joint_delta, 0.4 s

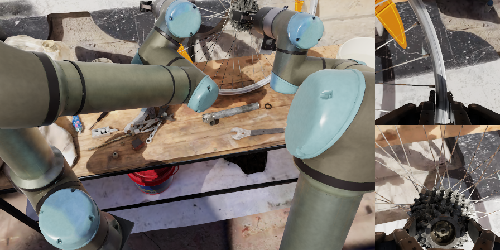R joints 102 -60 95 -187 -68 4, 734 91 284, 72 54 -44, -49 84 23, 76. L joints 60 -87 120 -163 -35 -30, 629 349 327, 72 54 -44, -49 84 22, 18. Camera -97 1 841, 54 19 -82, 33 -94 0

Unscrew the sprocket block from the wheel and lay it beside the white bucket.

R499495506498500482460 L500500500500500500482
